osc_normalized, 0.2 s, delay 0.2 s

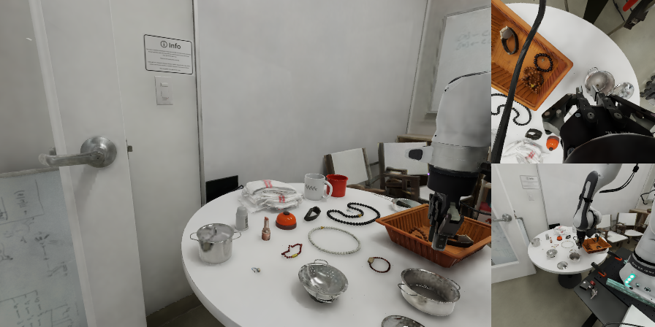R 411 4 110, 1 1 -100, -28 96 1, 23. Camera 430 639 403, 61 -75 -25, -78 -63 1

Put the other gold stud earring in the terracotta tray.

[0.011, 0.080, -0.046, 0.000, 0.000, 0.000, 0.46]
